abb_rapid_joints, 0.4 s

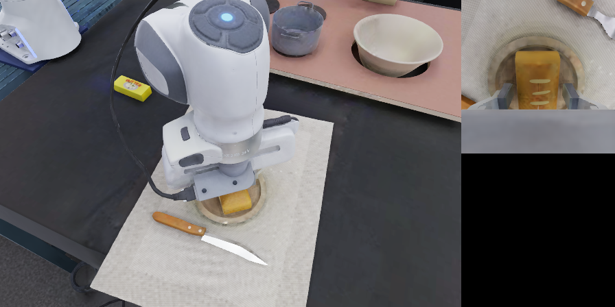R joints -12 44 -8 -101 9 143 70, 616 -222 33, 0 0 -100, 77 64 0, 63. Camera 727 -454 481, -25 53 -81, 92 40 -2
MoveAbsJ [-12.3,43.5,-7.9,-100.9,8.7,143.4,69.7], vmax, fine, tool0;
g_MoveTo 62.9;

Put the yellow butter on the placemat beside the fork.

MoveAbsJ [-11.1,28.9,-8.4,-114.5,6.3,142.5,66.8], vmax, fine, tool0;
g_MoveTo 63.9;
